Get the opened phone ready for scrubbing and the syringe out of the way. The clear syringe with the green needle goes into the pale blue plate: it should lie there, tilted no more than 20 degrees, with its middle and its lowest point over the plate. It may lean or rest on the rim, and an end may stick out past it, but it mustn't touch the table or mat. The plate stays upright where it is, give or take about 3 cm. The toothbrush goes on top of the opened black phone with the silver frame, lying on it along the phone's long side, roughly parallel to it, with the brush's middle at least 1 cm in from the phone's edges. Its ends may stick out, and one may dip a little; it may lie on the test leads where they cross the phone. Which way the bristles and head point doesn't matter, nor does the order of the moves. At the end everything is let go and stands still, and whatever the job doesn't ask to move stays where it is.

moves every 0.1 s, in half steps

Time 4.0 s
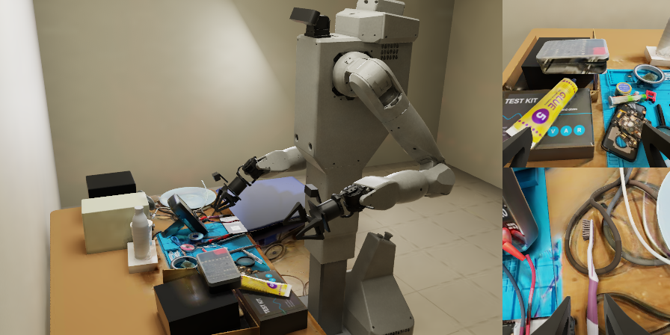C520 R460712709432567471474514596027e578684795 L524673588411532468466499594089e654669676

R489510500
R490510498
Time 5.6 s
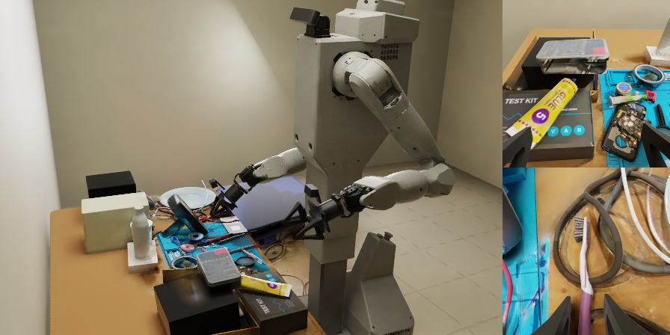C520 R456719708430565471475515596027e574684797 L524673588411532468466499594089e654669676

R500500500
hold
R503502499
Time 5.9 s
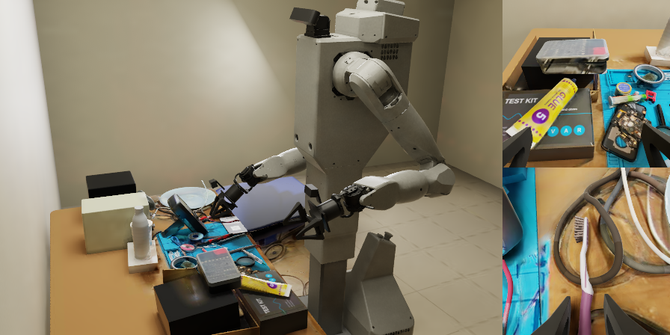C520 R456719708430565471474515596027e574684797 L524673588411532468466499594089e654669676

R503504499500500500473
R503504499500500500473
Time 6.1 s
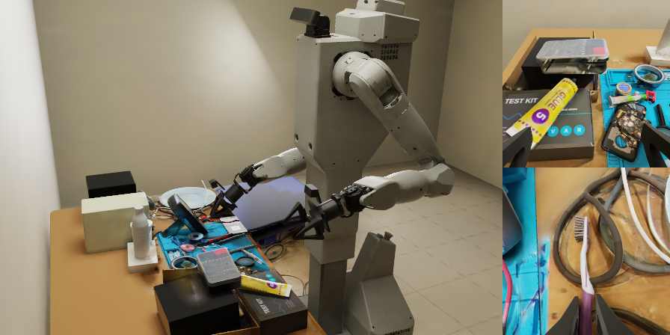C520 R456720708430565471475515596012e574684797 L524673588411532468466499594089e654669676

R503502499501500498486
R503502499501500498491
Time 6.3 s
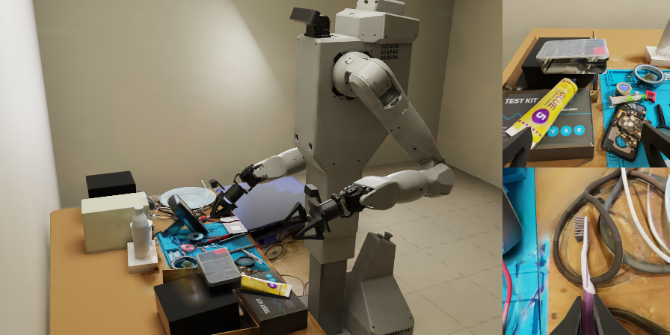C520 R456720708430565471474515596010e574684797 L524673588411532468466499594089e654669676

R503500499500498500491
R500500500500500500491
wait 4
R506480502
R511462504
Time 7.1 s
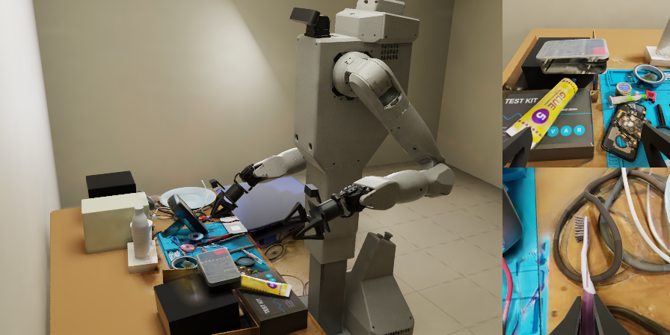C520 R457718709430566472474514596010e575684797 L524673588411532468466499594089e654669676

R527444508498490499491
R536438511497480501491
